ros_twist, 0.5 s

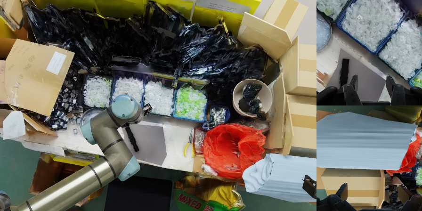R 368 -531 410, 46 1 -89, -1 100 1, 87. L 540 77 173, 12 -8 -99, 61 -78 13, 53. Camera 309 -32 1293, 25 3 -97, 12 -99 0

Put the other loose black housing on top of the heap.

right_twist: {linear: {x: 0.000, y: 0.000, z: 0.000}, angular: {x: 0.00, y: 0.00, z: 0.00}}
right_gripper: {position: 0.087}
left_twist: {linear: {x: -0.150, y: 0.039, z: -0.093}, angular: {x: 0.14, y: 0.18, z: -0.24}}
left_gripper: {position: 0.054}
